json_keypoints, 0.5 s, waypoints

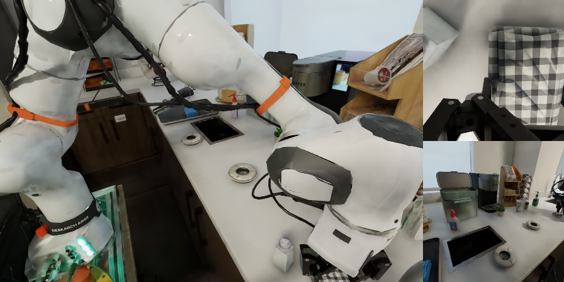R 476 -436 21, 1 2 -100, 84 -54 0, 66. Camera 202 -547 484, 34 80 -49, 90 -43 -9
{"arm": {"points": [475.1, -438.3, 141.0, 440.0, -412.7, 21.2, 512.8, -459.0, 21.0]}}

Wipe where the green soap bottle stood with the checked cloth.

{"arm": {"points": [510.4, -434.2, 138.1, 490.0, -422.0, 18.2, 529.7, -446.6, 18.0]}}
